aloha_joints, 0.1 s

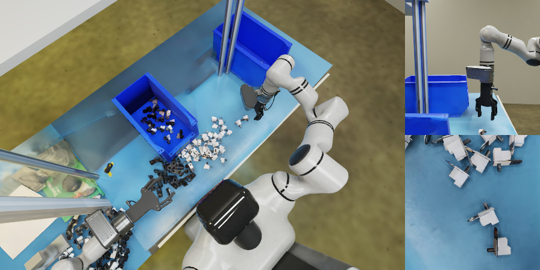R joints 11 74 -77 -95 -117 -111 129, 246 -426 69, 1 0 -100, 85 -53 1, 54. L joints -8 -74 103 90 36 77 -85, 240 86 241, 0 -99 -14, -100 0 0, 62. Camera 122 27 907, 24 -22 -95, -68 -73 0
[-0.144, -1.289, 1.806, 1.568, 0.620, 1.345, -1.490, 0.99, 0.196, 1.284, -1.349, -1.662, -2.047, -1.944, 2.244, 0.87]

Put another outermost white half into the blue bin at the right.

[-0.144, -1.289, 1.806, 1.568, 0.620, 1.345, -1.490, 1.00, 0.205, 1.296, -1.361, -1.666, -2.056, -1.947, 2.248, 0.87]
